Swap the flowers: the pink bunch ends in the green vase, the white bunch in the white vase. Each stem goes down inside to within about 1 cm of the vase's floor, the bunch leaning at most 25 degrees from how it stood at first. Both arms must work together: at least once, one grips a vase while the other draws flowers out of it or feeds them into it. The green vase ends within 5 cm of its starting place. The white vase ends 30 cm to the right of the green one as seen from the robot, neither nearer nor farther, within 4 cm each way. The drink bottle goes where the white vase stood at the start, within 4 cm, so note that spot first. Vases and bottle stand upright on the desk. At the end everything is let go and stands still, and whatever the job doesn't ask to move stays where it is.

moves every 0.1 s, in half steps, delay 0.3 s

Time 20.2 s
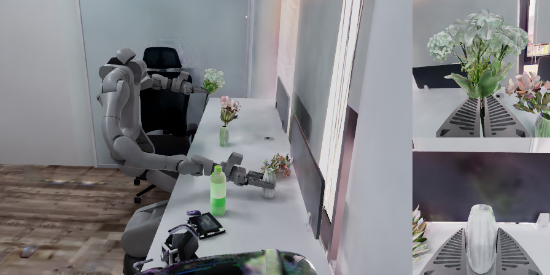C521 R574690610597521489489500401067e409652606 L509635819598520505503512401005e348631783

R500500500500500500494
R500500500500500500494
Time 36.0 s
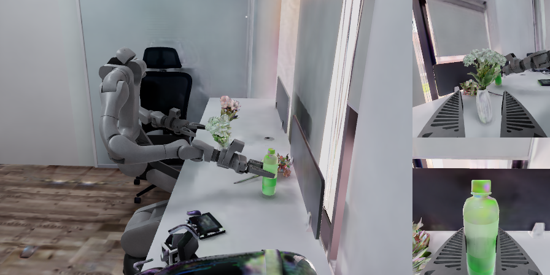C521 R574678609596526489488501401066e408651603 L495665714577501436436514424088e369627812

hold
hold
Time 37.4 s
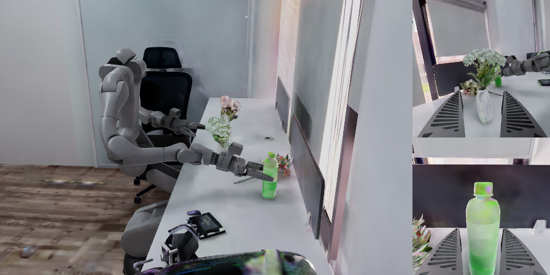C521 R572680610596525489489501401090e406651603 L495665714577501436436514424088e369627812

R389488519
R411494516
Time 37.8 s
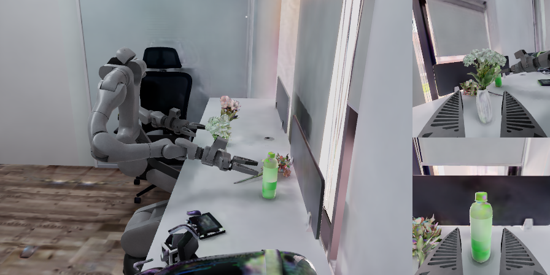C521 R554673611596524489488501401090e391645597 L495665714577501436436514424088e369627812

R486506504e488500503
hold
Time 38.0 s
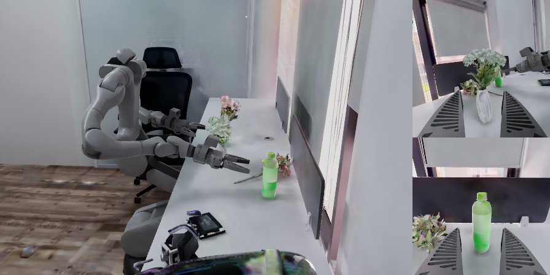C521 R546671613596524489489500401090e384641594 L495665714577501436436514424088e369627812

hold
hold
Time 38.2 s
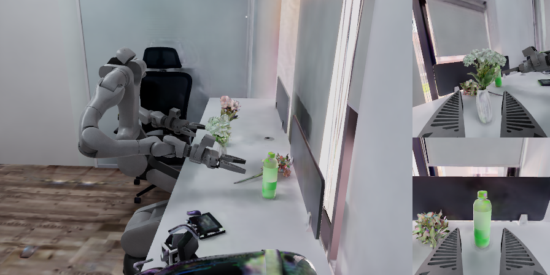C521 R543672613596525489489501401090e382640593 L495665714577501436436514424088e369627812

hold
hold
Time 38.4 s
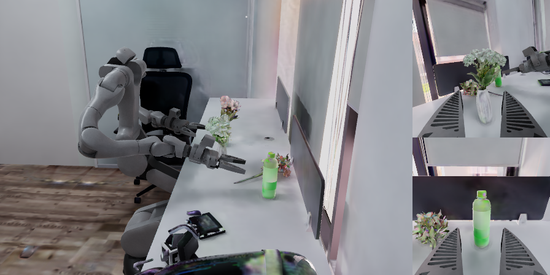C521 R543672613596526489489501401090e381640594 L495665714577501436436514424088e369627812

hold
hold
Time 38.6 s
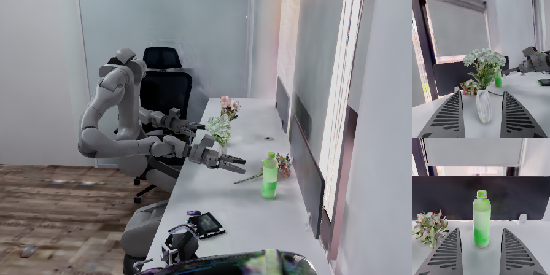C521 R543672613596526489489501401090e381640594 L495665714577501436436514424088e369627812

hold
hold
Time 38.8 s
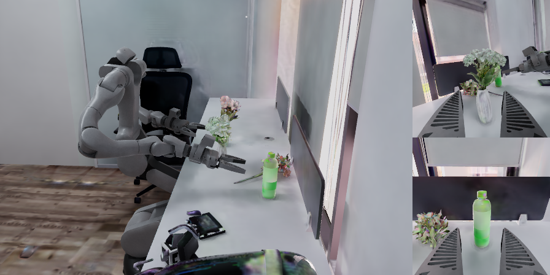C521 R543672613596525489489501401090e381640594 L495665714577501436436514424088e369627812

hold
hold
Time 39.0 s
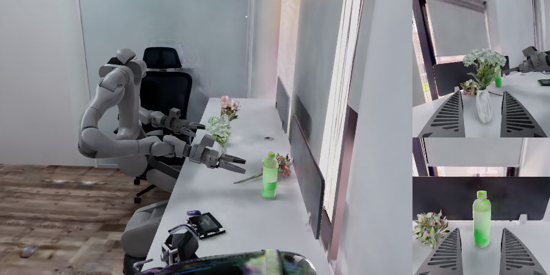C521 R543672613596525489489501401090e381640594 L495665714577501436436514424088e369627812

hold
hold
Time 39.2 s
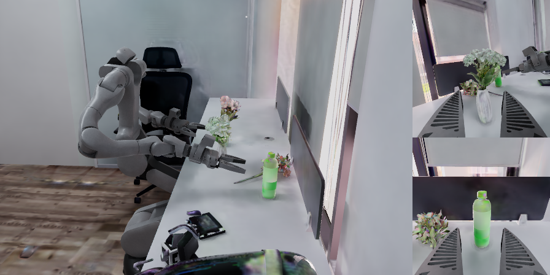C521 R543672613596525489489501401090e381640594 L495665714577501436436514424088e369627812

hold
hold
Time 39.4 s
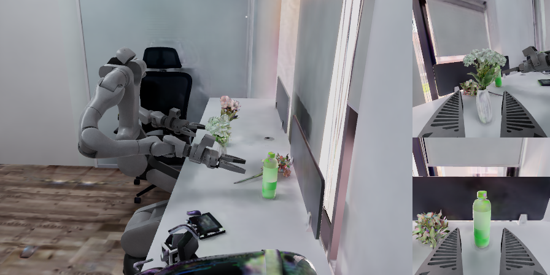C521 R543672613596525489489501401090e381640594 L495665714577501436436514424088e369627812

hold
hold
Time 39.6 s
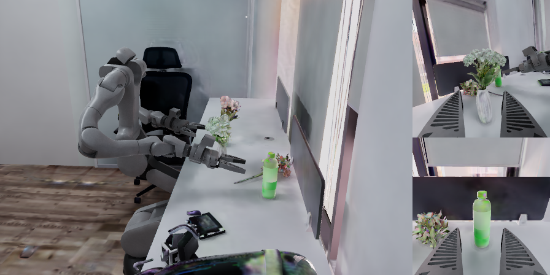C521 R543672613596525489489501401090e381640594 L495665714577501436436514424088e369627812

done
